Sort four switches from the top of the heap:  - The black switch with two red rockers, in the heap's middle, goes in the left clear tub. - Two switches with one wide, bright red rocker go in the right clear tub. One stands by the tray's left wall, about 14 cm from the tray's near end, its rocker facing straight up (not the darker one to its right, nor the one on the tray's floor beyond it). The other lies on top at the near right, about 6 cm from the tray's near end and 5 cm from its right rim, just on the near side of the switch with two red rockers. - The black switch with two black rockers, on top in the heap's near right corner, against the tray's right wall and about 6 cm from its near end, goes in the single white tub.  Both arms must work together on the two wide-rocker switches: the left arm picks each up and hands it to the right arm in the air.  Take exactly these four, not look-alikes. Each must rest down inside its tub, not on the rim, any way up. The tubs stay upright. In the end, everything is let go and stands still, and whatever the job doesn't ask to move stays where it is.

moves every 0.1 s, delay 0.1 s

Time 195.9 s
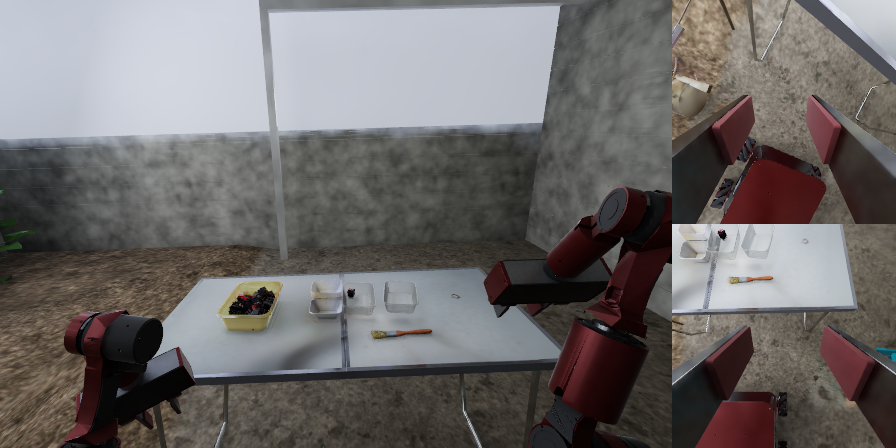C517 R583586387501581558600499499056e572601329 L411636379500592539586481547044e416634312 E500515

R495477500501500500494 L503478500499499499495
R496487499496499501500 L502487502
R495477500501499501500 L503477500499498498500
R496477500500500500500 L503478499
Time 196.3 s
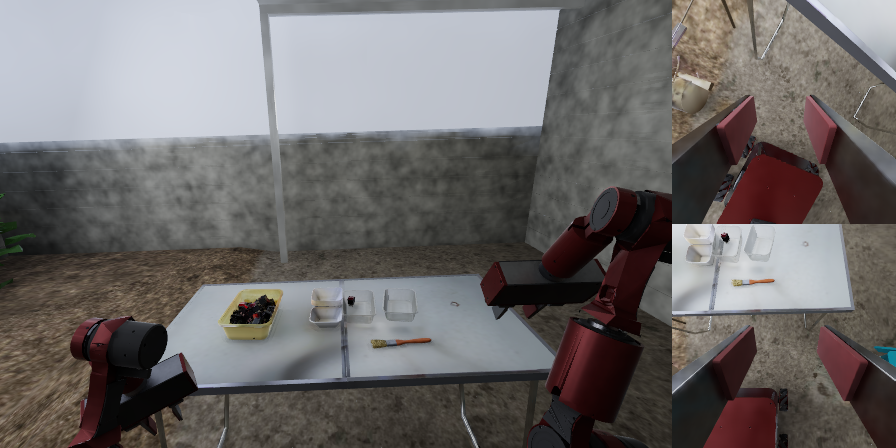C517 R580585384500582557600500500051e570600326 L410637375500593536585481549041e415634307 E500515

R497487499496500500500 L502488501
R495477500502500500500 L503478499498498499495
R495477500501500500500 L503478500499498499495
R497487499496500500500 L502488501
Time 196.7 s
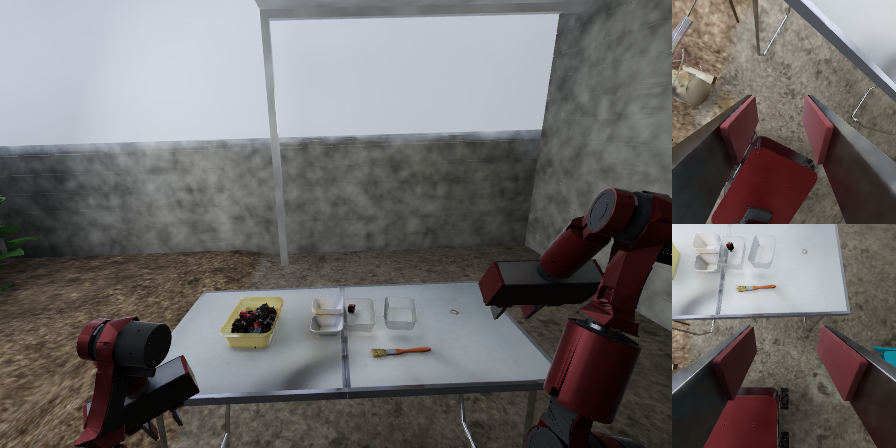C516 R580582387500582558600500500051e571598328 L412636376499594535583481553037e419632307 E500515

R496477500501500500500 L503478499498499499500
R496477500500500500500 L503478500
R497487500496500500500 L502487502
R495477500502500500495 L503478499499498499500
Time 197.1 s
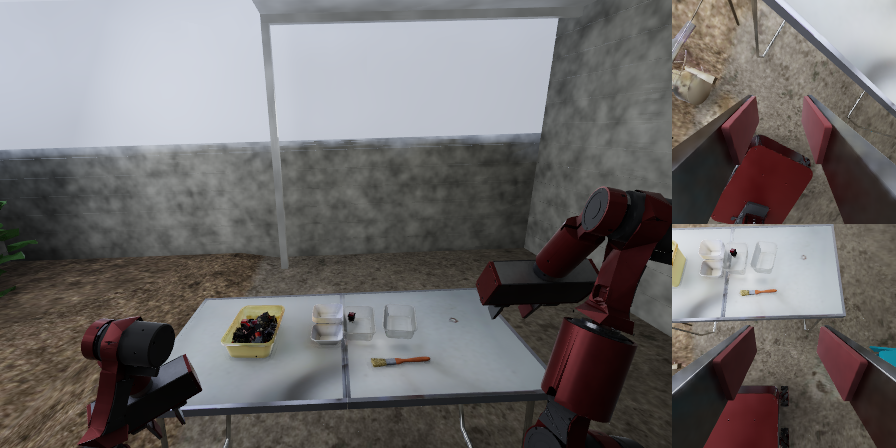C517 R580583386501583555600500500051e571597326 L413639374500594533582481554037e420631305 E500515

R495477500500499500495 L504478500
R497487500496499500500 L503488501
R495476500501500501500 L503477499499498499500
R495476500500500501500 L503478500
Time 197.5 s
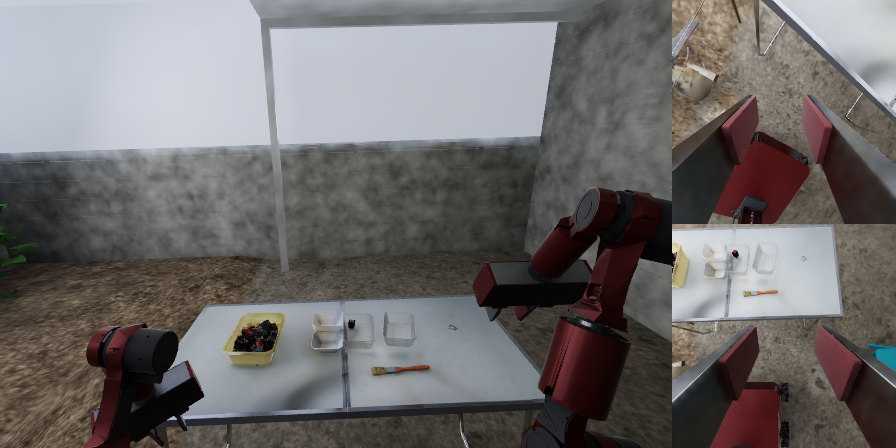C517 R576586386501583555600500499047e567600325 L411644374500595530580482557037e417636304 E500515

R497487500496500500500 L502488502
R498496499497500500500 L501496500
R498499499 L501497500
R498501499 L501497500
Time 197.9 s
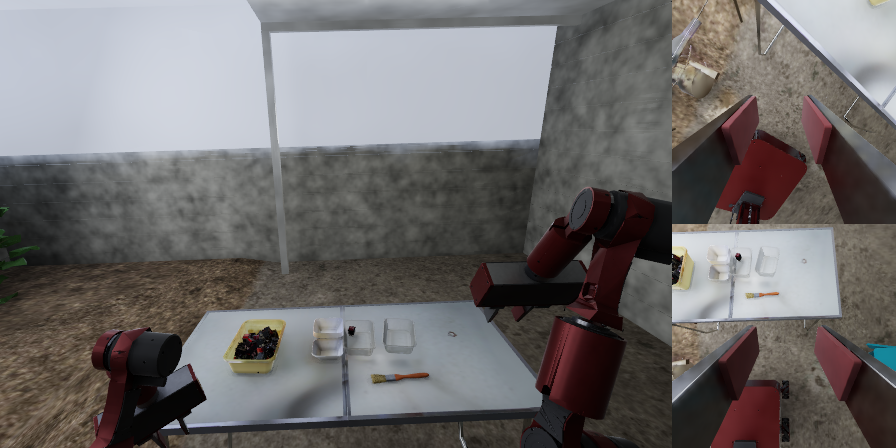C517 R578590386500585553600500500047e570602325 L414649375500595531580481557037e421639302 E500517

R498500499 L501497500
R498500499
R498500499
hold
E500674
E500674
E500632
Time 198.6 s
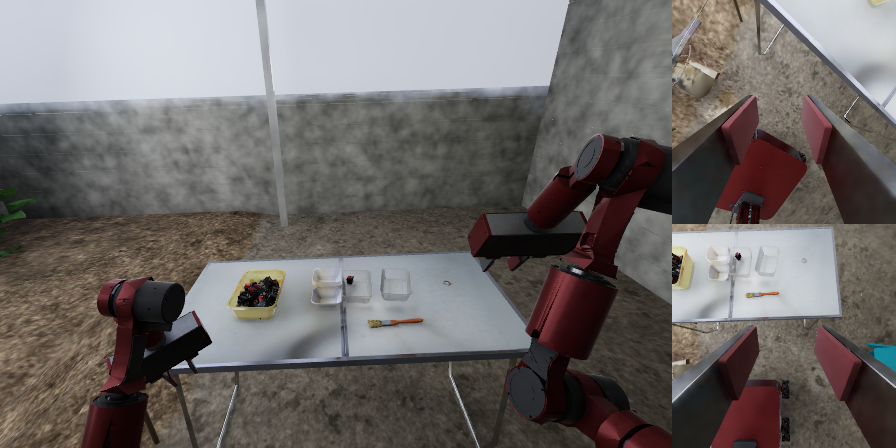C525 R578588385500585553600500500047e569600324 L414646373500595531580481557037e421637301 E500530

E500561
E500514
hold
hold
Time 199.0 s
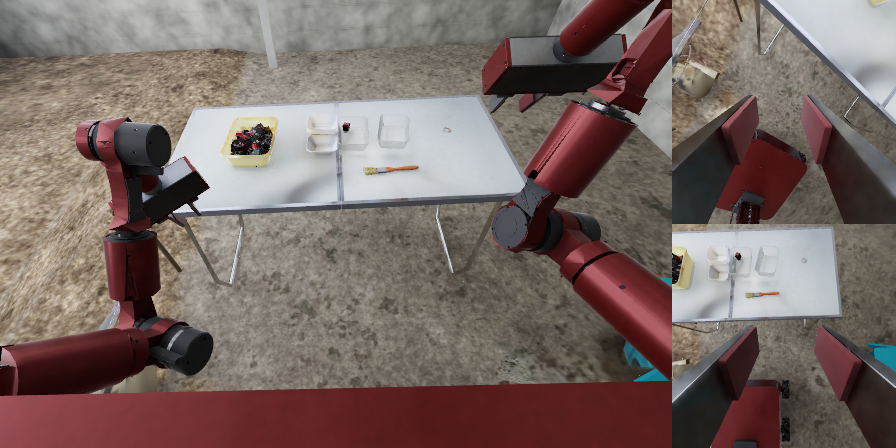C551 R575582387499585553600500501047e568594327 L412640373499595531579481558037e419630302 E500550

B505499501
B510498501
B514497501
B518496501
B519495501
B519495501
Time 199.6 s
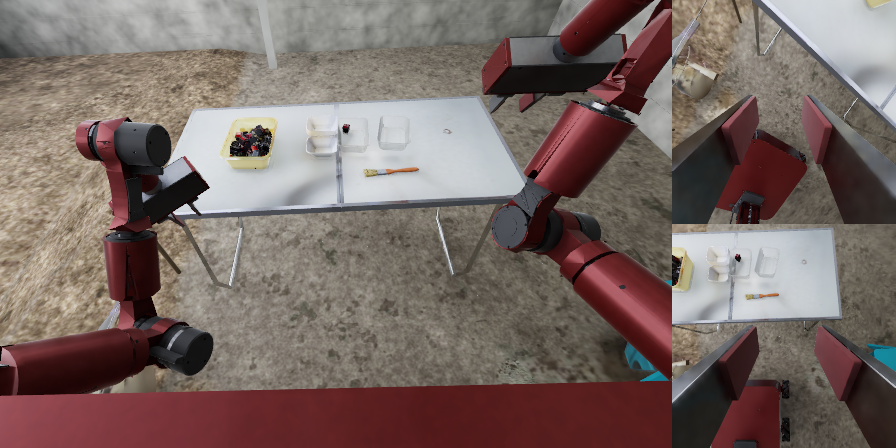C550 R578582386500585553600500500047e570594325 L414641373500595531579481558037e421631301 E500550

B519495502
B519495502
B519495502
B519495502
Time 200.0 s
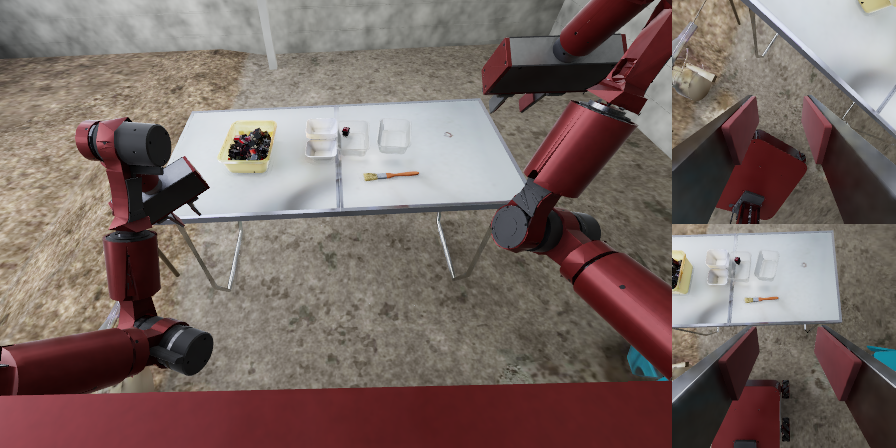C551 R575581386499585553600500502047e569593325 L412639370499595531578481559037e421629298 E500550

B519495502
B518495501
B518495501
B518495502
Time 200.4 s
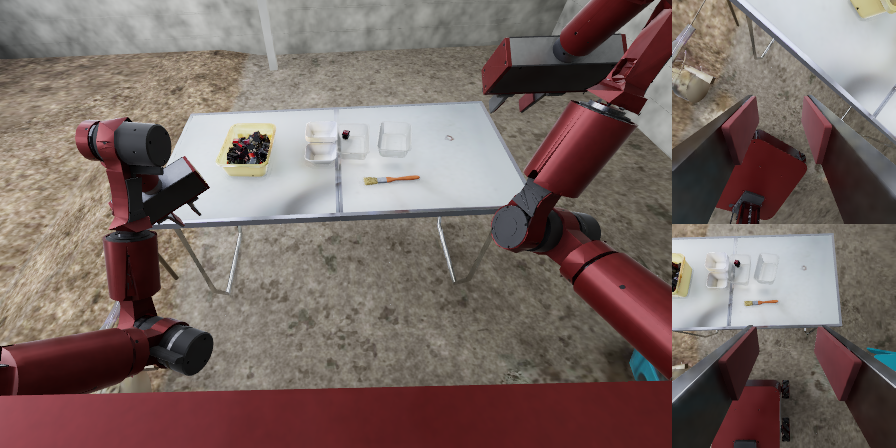C551 R578586384499585553600500501047e570598323 L414644370499595531579481558037e421634298 E500550

B519495502
B519495502
B519495501
B519495501
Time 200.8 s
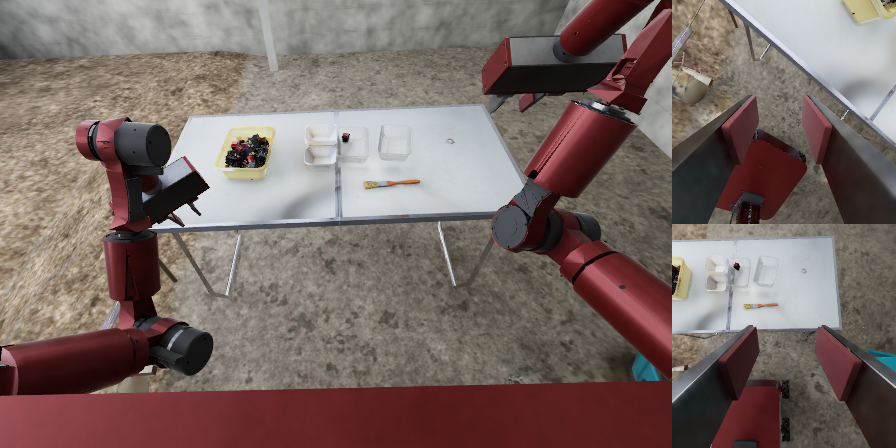C551 R574580383500585553600500500047e566592322 L411639370500595531580481558037e418629298 E500550

B519495502
B519495502
B519495502
B519495501
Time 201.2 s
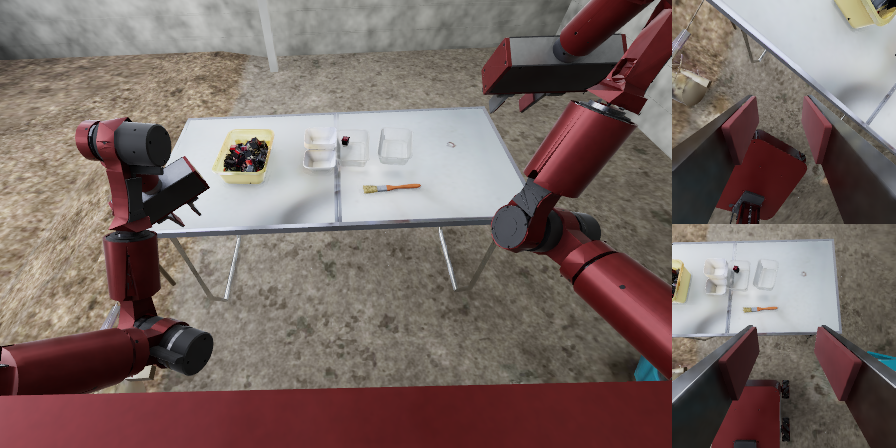C552 R574582382500585553600500500047e566594321 L410641370500595531580481557037e417631298 E500550

B519495501
B519495501
B519495502
B518495502
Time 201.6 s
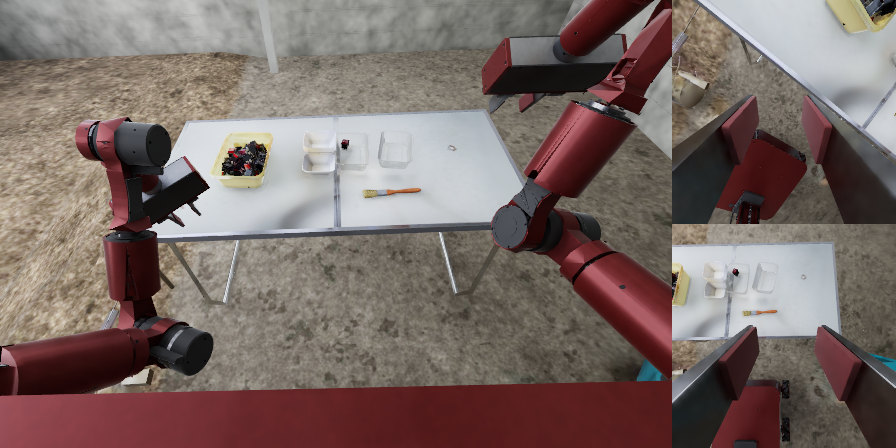C551 R574581383499585553600500502047e567593322 L411639367499595531578481559037e420629295 E500550

B518495502
B518495502
B519495501
B519495501
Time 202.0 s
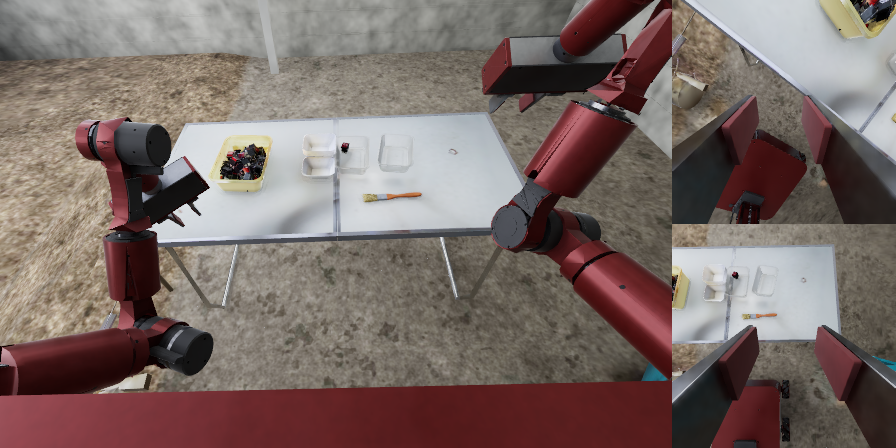C552 R579580381499585553600500501047e571592321 L415638368499595531579481558037e423628296 E500550

B519495501
B519495502
B519495502
B519495502
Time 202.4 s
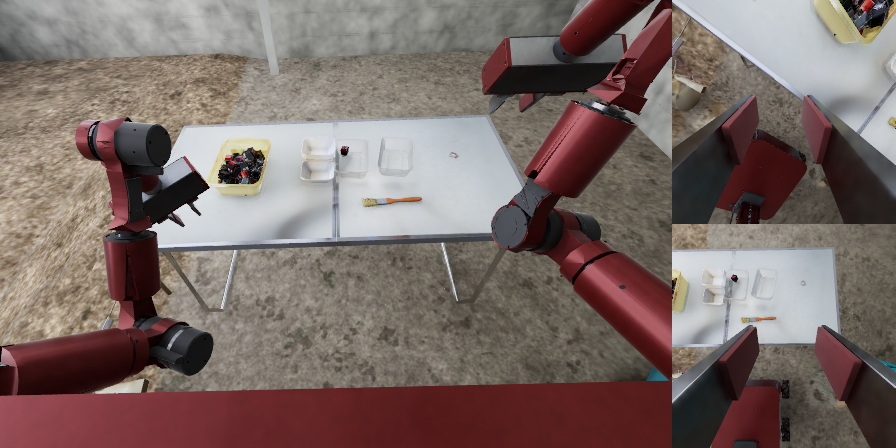C551 R575582385499585553600500501047e568594324 L412641371499595531579481559037e419631299 E500550

B519495502
B519495501
B519495501
B519495502
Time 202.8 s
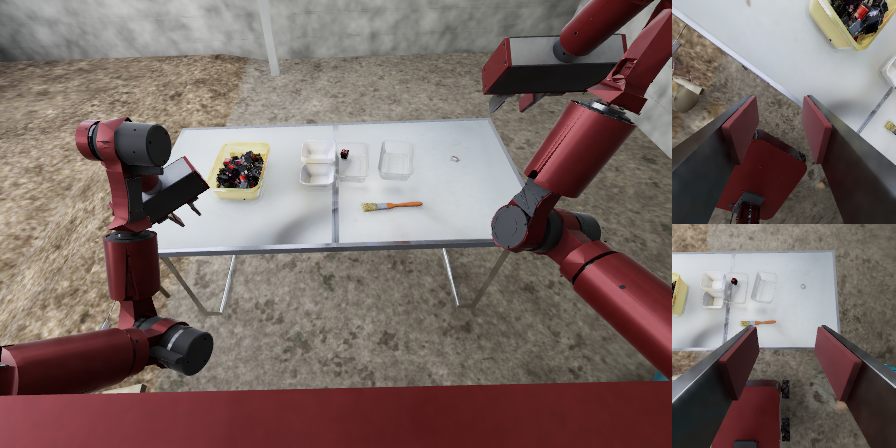C552 R575582385498585553600500503047e569594324 L412640367499595531578481560037e422630295 E500550

B519495502
B519495502
B518495502
B518495501
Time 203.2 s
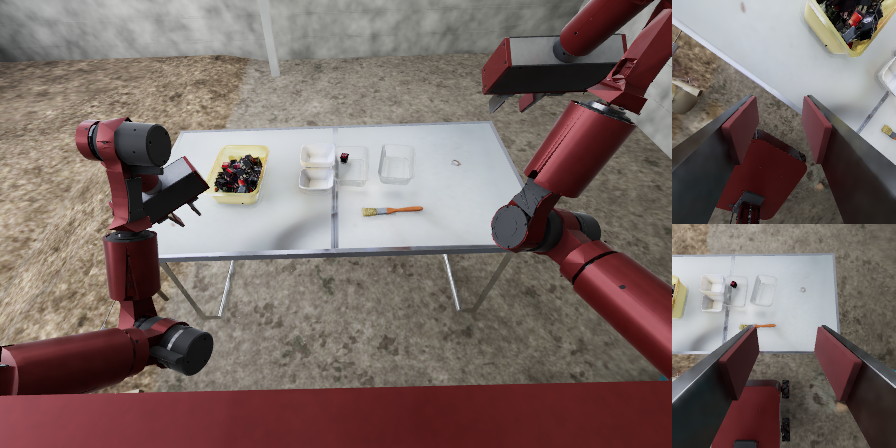C552 R573585377500585553600500500047e565597316 L409643365500595531580481557037e416634293 E500550

B518495501
B519495501
B519495502
B519495502
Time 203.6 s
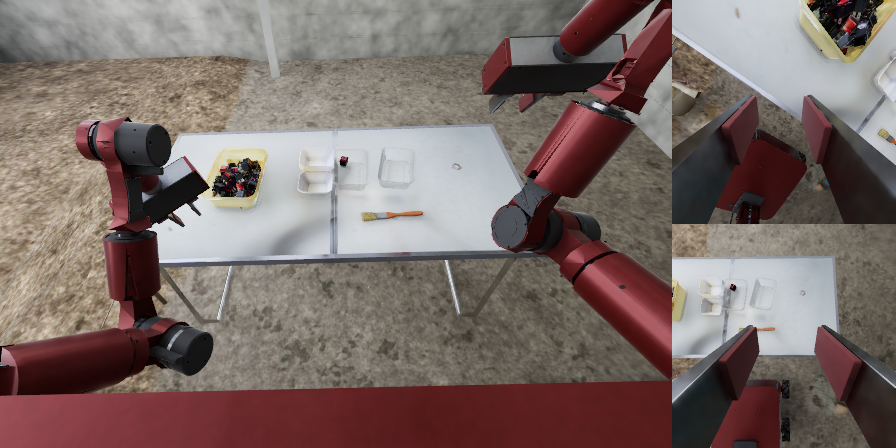C551 R575581388499585553600500501047e567593327 L411640374499595531579481558037e418630302 E500550

B519495502
B519495502
B519495501
B519495501
